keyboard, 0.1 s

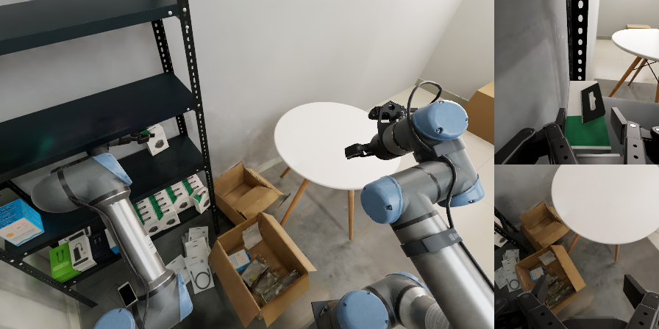R 347 552 515, -2 86 52, 100 0 5, 88. L -505 851 962, 66 39 65, 70 -1 -71, 55. Camera 1759, -1 75 66, 100 1 0

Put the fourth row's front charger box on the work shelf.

L> x1
